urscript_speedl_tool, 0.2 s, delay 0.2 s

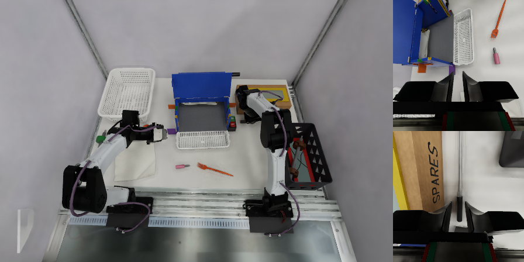R 303 928 622, 58 80 16, 3 17 -99, 34. L -148 823 465, 84 48 25, 4 41 -91, 20. Camera 960, 0 86 51, 100 0 0

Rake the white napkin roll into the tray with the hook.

speedl(in_tool([0.002, 0.002, -0.004, 0.00, 0.00, 0.00]), a=5) # right
rq_move(153) # right
speedl(in_tool([0.000, 0.000, 0.000, 0.00, 0.00, 0.00]), a=5) # left
rq_move(194) # left
